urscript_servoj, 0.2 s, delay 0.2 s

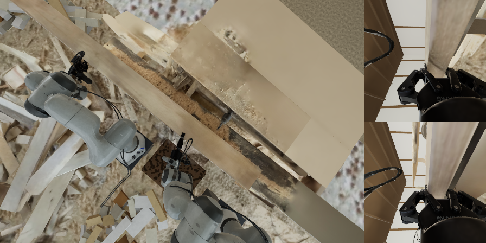R joints 90 49 0 -121 -110 95 81, 247 163 28, 94 34 -3, -2 -2 -100, 53. L joints 89 59 0 -95 -109 101 66, 243 1069 26, 94 35 -4, -4 -2 -100, 53. Camera 196 127 1094, 11 9 -99, 63 -78 0
servoj([1.5643, 0.8521, -0.0024, -2.1116, -1.9175, 1.6547, 1.4127]) # right
rq_move(100) # right
servoj([1.5507, 1.0356, 0.0058, -1.6569, -1.8966, 1.7593, 1.1550]) # left
rq_move(100) # left

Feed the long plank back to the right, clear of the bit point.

servoj([1.5739, 0.8326, -0.0073, -2.1491, -1.9112, 1.6229, 1.4320]) # right
rq_move(218) # right
servoj([1.5609, 1.0066, -0.0067, -1.7014, -1.8990, 1.7248, 1.1780]) # left
rq_move(219) # left
